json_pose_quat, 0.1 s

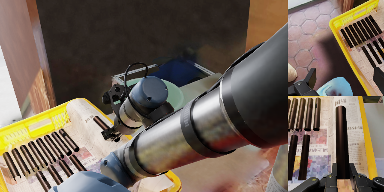R 504 -100 137, 52 25 -82, 43 -90 0, 21. L 374 308 413, 46 -1 -89, 0 -100 1, 87. Camera -156 -52 704, 83 -17 -54, -21 -98 0
{"right": {"position": [0.504, -0.100, 0.137], "rotation": [0.068, -0.930, -0.211, -0.294], "gripper": 0.021}, "left": {"position": [0.374, 0.308, 0.413], "rotation": [0.004, 0.972, -0.001, 0.237], "gripper": 0.087}}

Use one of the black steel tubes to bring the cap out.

{"right": {"position": [0.490, -0.068, 0.090], "rotation": [0.070, -0.929, -0.217, -0.293], "gripper": 0.000}}
